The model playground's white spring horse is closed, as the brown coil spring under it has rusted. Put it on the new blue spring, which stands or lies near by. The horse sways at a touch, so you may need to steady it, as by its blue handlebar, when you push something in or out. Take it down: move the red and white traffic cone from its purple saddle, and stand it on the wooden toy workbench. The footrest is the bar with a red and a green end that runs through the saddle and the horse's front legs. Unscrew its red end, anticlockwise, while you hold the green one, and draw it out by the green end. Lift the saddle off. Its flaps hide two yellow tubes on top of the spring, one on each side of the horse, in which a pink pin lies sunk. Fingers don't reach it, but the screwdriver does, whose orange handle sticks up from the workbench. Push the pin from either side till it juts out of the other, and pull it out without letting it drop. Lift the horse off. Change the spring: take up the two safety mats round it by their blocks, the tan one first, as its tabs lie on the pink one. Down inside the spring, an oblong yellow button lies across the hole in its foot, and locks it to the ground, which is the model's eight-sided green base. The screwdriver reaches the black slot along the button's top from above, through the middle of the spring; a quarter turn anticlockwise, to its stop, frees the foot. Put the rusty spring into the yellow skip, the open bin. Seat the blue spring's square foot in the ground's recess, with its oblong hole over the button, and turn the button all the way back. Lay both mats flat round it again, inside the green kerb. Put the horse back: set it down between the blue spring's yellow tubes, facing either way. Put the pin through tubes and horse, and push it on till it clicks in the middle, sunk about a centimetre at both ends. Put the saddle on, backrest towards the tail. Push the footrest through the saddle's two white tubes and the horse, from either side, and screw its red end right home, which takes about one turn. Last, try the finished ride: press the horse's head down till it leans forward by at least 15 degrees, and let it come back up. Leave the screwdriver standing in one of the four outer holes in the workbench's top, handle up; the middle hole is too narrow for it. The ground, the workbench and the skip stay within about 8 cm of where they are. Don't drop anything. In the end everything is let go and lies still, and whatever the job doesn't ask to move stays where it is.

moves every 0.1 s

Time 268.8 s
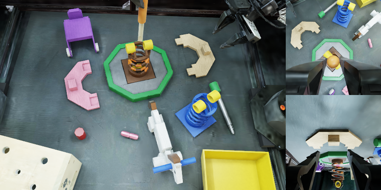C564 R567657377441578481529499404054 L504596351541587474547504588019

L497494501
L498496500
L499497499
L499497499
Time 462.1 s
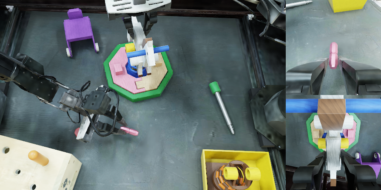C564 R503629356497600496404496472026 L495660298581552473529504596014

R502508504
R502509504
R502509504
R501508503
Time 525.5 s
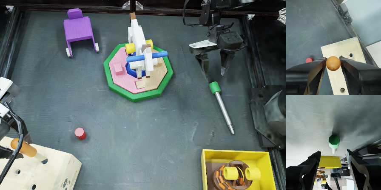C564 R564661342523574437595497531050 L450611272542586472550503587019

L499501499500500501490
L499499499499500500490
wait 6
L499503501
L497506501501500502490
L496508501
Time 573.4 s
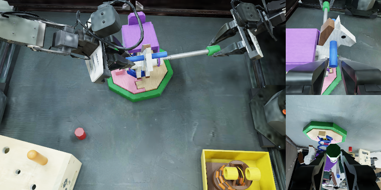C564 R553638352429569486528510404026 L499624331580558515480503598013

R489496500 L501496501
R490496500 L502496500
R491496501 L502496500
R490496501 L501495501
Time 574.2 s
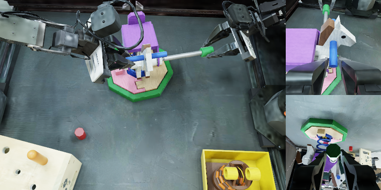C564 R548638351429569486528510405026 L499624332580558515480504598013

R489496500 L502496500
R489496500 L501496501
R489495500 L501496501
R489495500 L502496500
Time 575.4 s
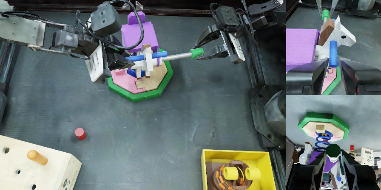C564 R541638350429569487528510404026 L499624332580558515480504598013

R488495499 L501497501
R488495500 L501497500
R489495500 L501497500
R489495499 L501497500
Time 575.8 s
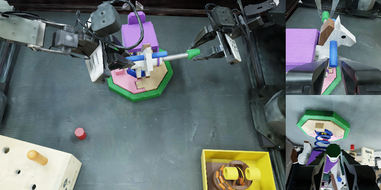C564 R538638349429569487528510404026 L499624332580558515479504598013

R488495499 L501497500
R488495499 L501497500
R488495499 L501497500
R488495499 L501497500
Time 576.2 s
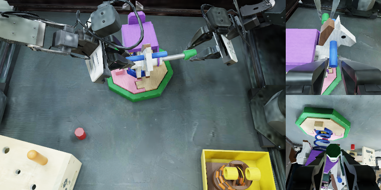C564 R536638348429569487528510404026 L499624332580558515480504598013

R488495499 L501497500
R488494499 L501497500
R488495499 L501497500
R489495500 L501497500
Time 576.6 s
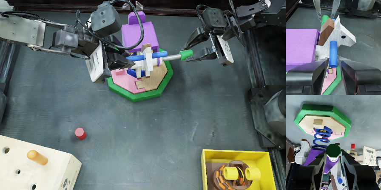C564 R533638348429569487528510405026 L500624332580558515480503598013

R488495499 L501497500
R488495500 L501497500
R489495499
R488495499
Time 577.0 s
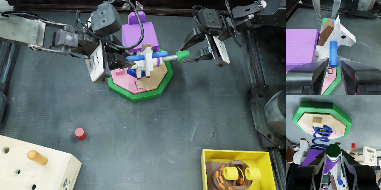C564 R531638347429569487528510405026 L500624332580558515480504598013

R488494499500500502490 L501497500
R488494499
R489494499
R488494499
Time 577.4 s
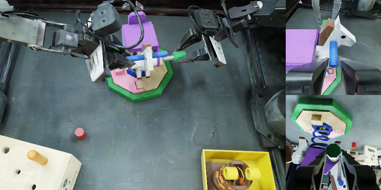C564 R528638347428568486528510404026 L500624332580558515480504598013

R488494499
R488495499
R488494499
R489494499
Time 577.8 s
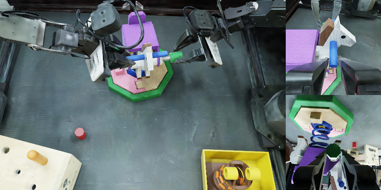C564 R526638346428568486528510404026 L500624332580558515480503598013

R488495498
R487494499
R488494499
R488495498
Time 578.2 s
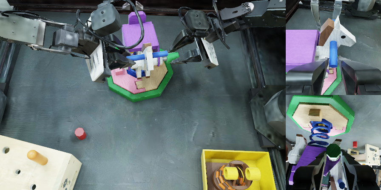C564 R523638345428568486528510404026 L500624332580558515480503598013

R488494498
R489495498
R489494499
R488494498
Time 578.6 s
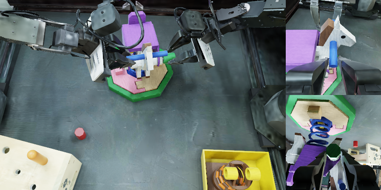C564 R521638345428568486527510404026 L500624332580558515480503598013

R488494498
R491495499
R493495499
R495496498500499501490
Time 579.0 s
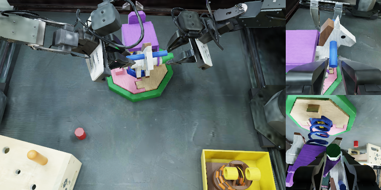C564 R519638345428568486527510404026 L500624332580558515479503598013

R497498497499499500490
R499500496
R501502496499499499490
R502504496
R501503496
R501503496
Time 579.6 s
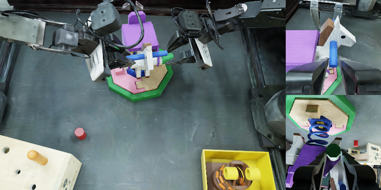C564 R519639345428568486527508404026 L500623332580558515480503598013

R501502496
R501502496
R501502496
R501503496
R501502496
R501503497
R501502496
R501502496
R501503497
R501502496
R501502496
R501503496
R501502496
R501503497
R501502497
R501502496
R501502497
R501503497
R501502496
R501502496
R501502496
R501502497
R501502497
R501502497 L500500500500500500524
R501502497 L500500500500500500524
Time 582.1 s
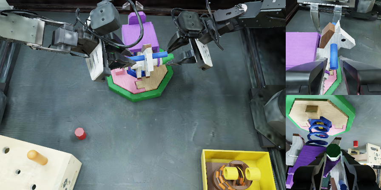C564 R520639345429568486527508404026 L500622332581557515480503598017

R500501497 L499503500500499501518
R499499499 L497514504500498504500
L496516504499498504500
L496516504499498504500
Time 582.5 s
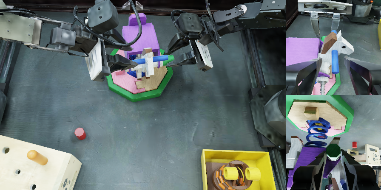C564 R520640344429569485528508404026 L501619331583554514481502598035

R498498499 L496516504499498504500
L485508502499498505500
L474500498498498506500
L464505492495495510500
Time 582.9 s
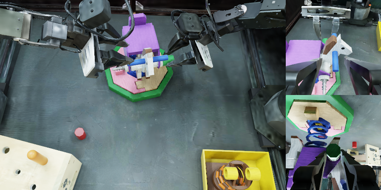C564 R520640344429569485528508404026 L497614330584553515481502598035

R498498499 L461515485492492514500
L465533481490489519506
L469544480489488522506
L473550481489487523506
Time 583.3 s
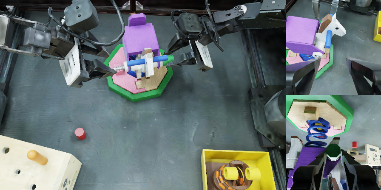C564 R520640344429569485528508404026 L487617322573566516470510595041

L475550482490487523500
L476550481490487523500
L476548481490487523500
L475548480489487523505
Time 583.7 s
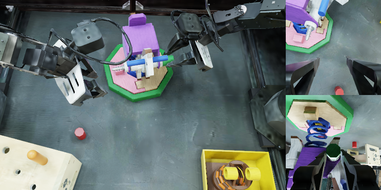C564 R520640344429569485528508404026 L481629315556582515456514588043

L475548480489486524505
L474547480489486524505
L474546480490486523500
L473545480490487523500
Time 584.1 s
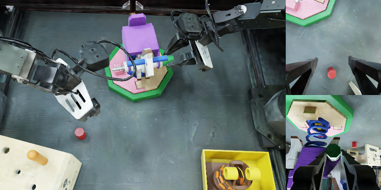C564 R520640344429569485528508404026 L475640307536593509441515579049

L474542481490488522500
L478534488493490517500
L480530491495491515500
L481528492495492515500
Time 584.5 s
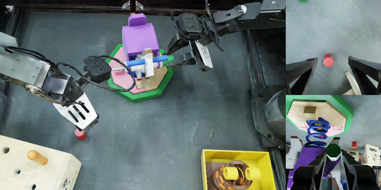C564 R520640344429569485528508404026 L471646302523597504433513573049

L481528492496493515500
L483525494496494513500
L485521497498495511500
L486520498498495510500
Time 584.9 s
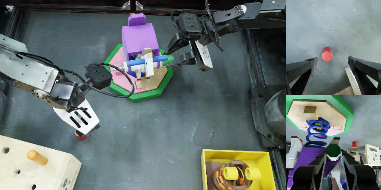C564 R520640344429569485528508404026 L468651299515599500428511568049

L486519498498495510500
L485520498498496511500
L485520498498496511500
L485519498499496510500
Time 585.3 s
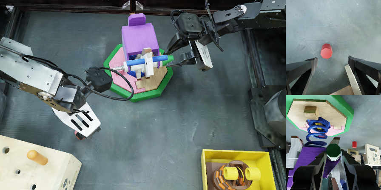C564 R520640344429569485528508404026 L467653297511599497426510566049

L486518500499496509500
L487516501500497508500
L487514502500497508500
L487513503500498508500
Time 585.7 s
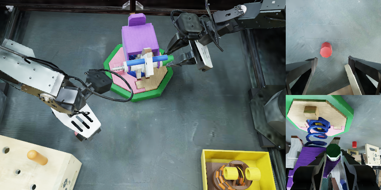C564 R520640344429569485528508404026 L467654296509600496425509565049

L488513504500498507500
L489513503500498507500
L488513504501498507500
L488513504501498507500
L488513504501498507500
L481524507501497510500
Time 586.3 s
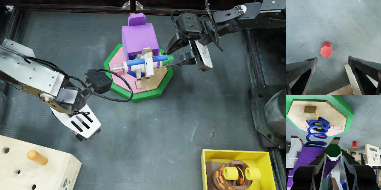C564 R520640344429569485528508404026 L466654296509600496425509565049

L472535509501496513500
L470541510502496514500
L471540509502496513500
L475539509501496512500
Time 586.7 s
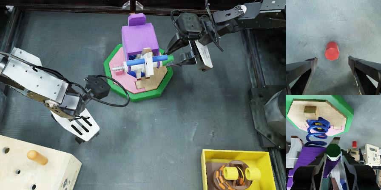C564 R520640344429569485528508404026 L463662297503600497424504565049

L477539509501496510500
L479537508501497509500
L480534508501497509500
L481530508501497509500
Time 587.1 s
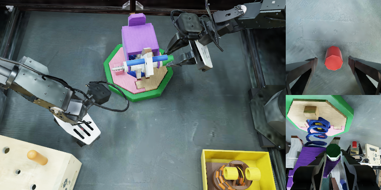C564 R520640344429569485528508404026 L462670297502600497424503564049

L480523508501497509500
L480518508501497508500
L487510506501497506500
L494505504500498504500
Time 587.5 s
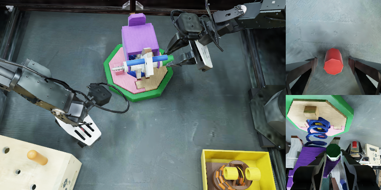C564 R520640344429569485528508404026 L463671297502600497424503564049

L494505503500498504500
L491506504500498505500
L488508505500498505500
L487508505501498506500
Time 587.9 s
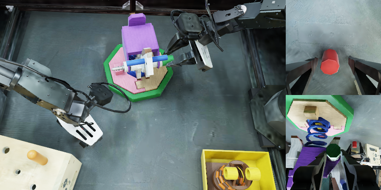C564 R520640344429569485528508404026 L464670296504600497424505564049

L487508505501498506500
L486509505501498506500
L487509505500497506500
L487509505500497506500
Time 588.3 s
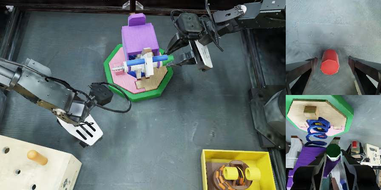C564 R520640344429569485528508404026 L464670297504600497424505564049

L486509505500497506500
L486509505501498506500
L483510506501498507500
L480511509501497507500
L477511510501497508500
L475511510501496509500
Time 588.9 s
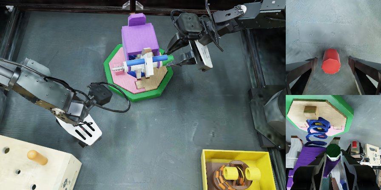C564 R520640344429569485528508404026 L464670297504600497424505565049

L476511509501496509500
L479510509501496508500
L480510508501497507500
L484510507500497507500
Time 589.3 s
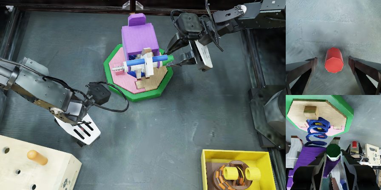C564 R520640344429569485528508404026 L462670297503600497424504564049

L487510505500497506500
L489509504500497506500
L489509505501497506500
L489509506501497506500
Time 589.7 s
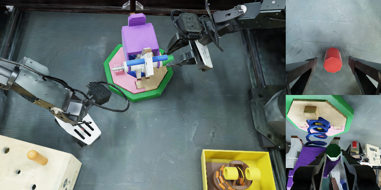C564 R520640344429569485528508404026 L463670297503600497423504564049

L487510506501497506500
L487510506500498506500
L486511506500498507500
L485511505501497507500
L485511506501497507500
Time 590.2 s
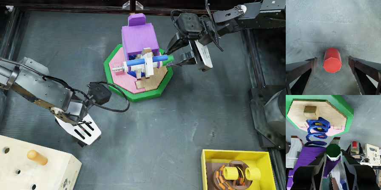C564 R520640344429569485528508404026 L463670297504600497424505564049

L486511506501497507500
L486510506501498507500
L486511505501498507500
L486511505500497506500
L487511506500497506460
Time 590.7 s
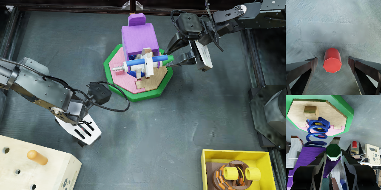C564 R520640344429569485528508404026 L463670297504600497423505564042

L486511506500497507460
L487497506501497506464
L489482506501497506473
L493472507499495499473
